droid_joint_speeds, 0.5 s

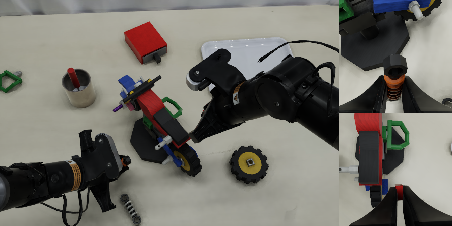R joints 39 82 -66 3 54 -4, 271 -86 208, 30 27 -91, 65 -76 -1, 6. L joints -27 90 -20 52 -25 -9, 227 93 68, 39 -58 -72, -92 -31 -25, 18. Camera -6 20 737, 47 -5 -88, -4 -100 4

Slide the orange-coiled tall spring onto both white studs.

[0.00, 0.00, 0.00, 0.00, 0.00, 0.00, 1.00, 0.03, 0.06, 0.12, -0.01, -0.48, -0.48, 1.00]
